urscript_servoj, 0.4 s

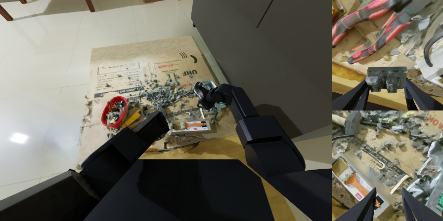R joints -28 10 9 -53 -3 48 51, 617 -161 142, 27 32 -91, 76 -65 0, 42. L joints 23 -1 -43 55 56 65 -59, 457 71 49, -18 -10 -98, 59 -81 -2, 53. Torso joints 328. Base. Camera 220 26 745, 50 1 -86, 0 -100 -1
servoj([-0.4865, 0.1736, 0.1547, -0.9320, -0.0441, 0.8325, 0.8976]) # right
rq_move(149) # right
servoj([0.3930, -0.0139, -0.7436, 0.9545, 0.9800, 1.1317, -1.0210]) # left
rq_move(120) # left
set_torso([0.328])
set_base([0.000, 0.000, 0.0000])

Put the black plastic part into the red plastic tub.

rq_move(148) # right
servoj([0.4176, -0.0535, -0.8292, 1.1099, 0.9960, 1.2464, -1.0895]) # left
rq_move(178) # left
set_base([0.000, 0.000, -0.0001])
